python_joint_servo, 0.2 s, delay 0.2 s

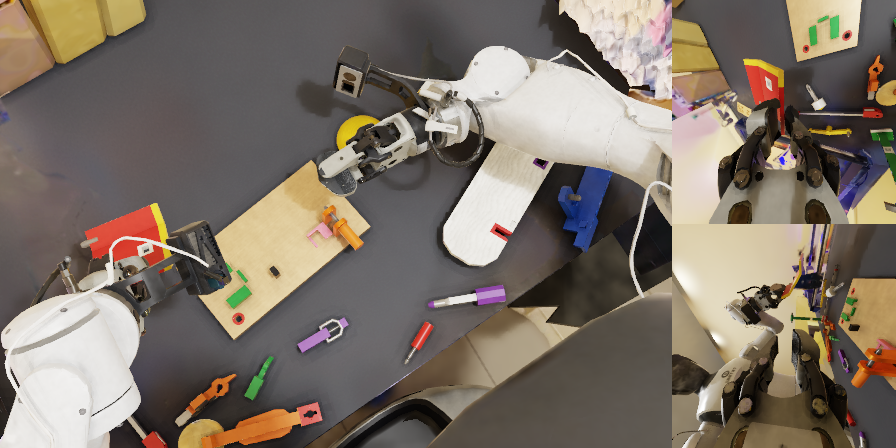R joints -30 -51 8 -52 81 -33 74, 457 -109 166, 9 99 11, 1 11 -99, 18. L joints 41 -54 -50 -111 47 -54 -88, 463 149 202, 41 -18 -89, -88 16 -44, 6. Camera 208 46 1001, 22 -15 -96, -56 -83 0
right.servo_j([-0.530, -0.883, 0.134, -0.914, 1.422, -0.579, 1.293])
right.gripper.move(0.018)
left.servo_j([0.722, -0.941, -0.876, -1.943, 0.816, -0.950, -1.528])
left.gripper.move(0.006)

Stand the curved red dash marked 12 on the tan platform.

right.gripper.move(0.017)
left.servo_j([0.442, -0.951, -0.590, -1.922, 0.642, -0.997, -1.530])
left.gripper.move(0.000)
